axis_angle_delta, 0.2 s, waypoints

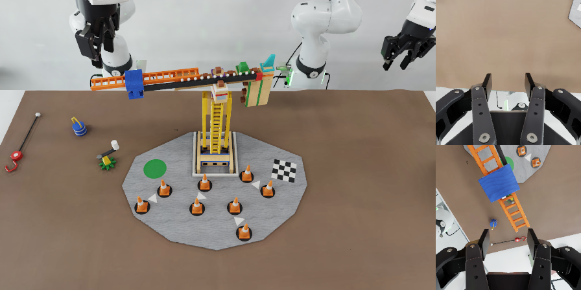R 483 -270 444, -1 -17 -99, 96 -27 4, 55. L 354 505 316, 0 0 -100, 7 -100 0, 50. Camera 1055 -45 890, -59 4 -81, 3 100 3

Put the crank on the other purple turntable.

right position: -2.0 -6.3 -1.5; rotation: 0.37 0.10 -0.92 25.5
left position: 0.0 0.0 0.0; rotation: 0.98 -0.11 0.14 0.1; gripper: 5.0
